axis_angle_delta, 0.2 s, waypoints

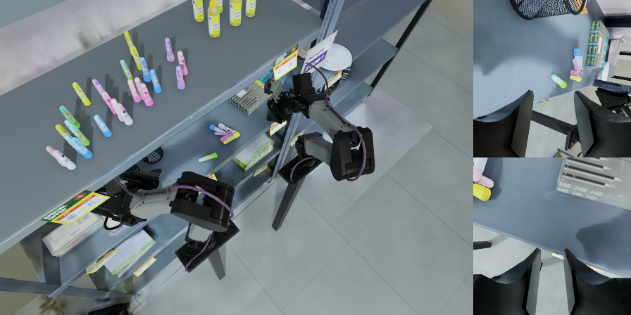R 217 -245 74, 73 29 -62, 37 -93 1, 26. L 251 244 110, 71 -55 -44, 14 -50 85, 47. Camera -228 296 967, 37 -31 -87, -64 -77 0

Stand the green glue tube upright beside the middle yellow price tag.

right position: 0.0 0.0 0.0; gripper: 2.6
left position: 0.7 -1.7 -0.7; rotation: 0.56 -0.47 -0.68 11.7; gripper: 4.7
